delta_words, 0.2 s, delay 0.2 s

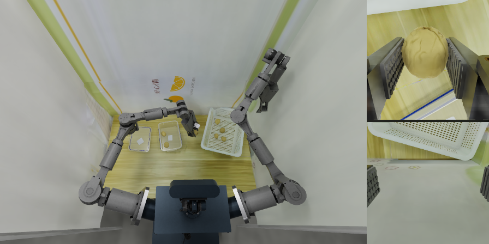R 418 915 580, -1 100 -2, -2 1 100, 81. L 92 1175 529, 29 95 -8, -37 4 -93, 35. Camera 1324, 1 89 46, 100 -1 0

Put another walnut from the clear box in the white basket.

R right 0 tipaway 0 L right 111 down 27 near 8 tipnear 5 ccw 14 tipright 8 close 11
